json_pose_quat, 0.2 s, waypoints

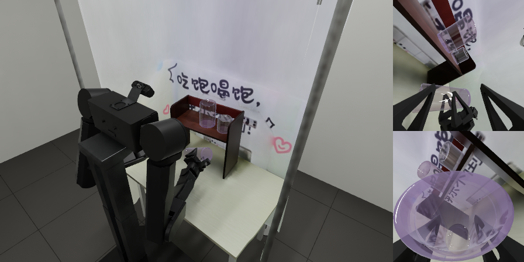R 369 -57 219, 94 34 9, 26 -50 -82, 65. L 336 48 292, 90 -43 9, -27 -39 88, 87. Camera -409 -674 1050, 64 52 -56, 63 -77 0
{"right": {"position": [0.369, -0.057, 0.219], "rotation": [0.453, -0.640, 0.209, -0.585], "gripper": 0.065}, "left": {"position": [0.336, 0.048, 0.292], "rotation": [0.509, 0.640, 0.211, 0.535], "gripper": 0.087}}

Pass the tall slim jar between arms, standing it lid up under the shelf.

{"right": {"position": [0.372, -0.066, 0.201], "rotation": [0.384, -0.678, 0.183, -0.599], "gripper": 0.024}, "left": {"position": [0.352, 0.050, 0.323], "rotation": [0.456, 0.672, 0.176, 0.556]}}
